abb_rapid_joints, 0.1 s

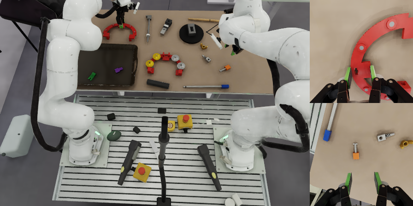R joints 9 -24 4 -145 -4 123 -103, 411 -342 151, 4 -8 -100, 87 50 0, 53. L joints -9 44 -3 -70 1 106 84, 692 265 16, -17 1 -99, -98 6 17, 43. Camera -313 9 1073, 41 2 -91, 4 -100 -1
T_ROB_R: MoveAbsJ [8.6,-24.3,3.7,-145.1,-4.3,123.1,-103.3], vmax, fine, tool0;
T_ROB_R: g_MoveTo 52.5;
T_ROB_L: MoveAbsJ [-9.2,44.0,-2.9,-70.4,1.0,105.9,84.5], vmax, fine, tool0;
T_ROB_L: g_MoveTo 42.6;

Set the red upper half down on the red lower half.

T_ROB_L: MoveAbsJ [-9.2,43.7,-3.0,-70.1,1.0,105.3,84.5], vmax, fine, tool0;
T_ROB_L: g_MoveTo 2.6;
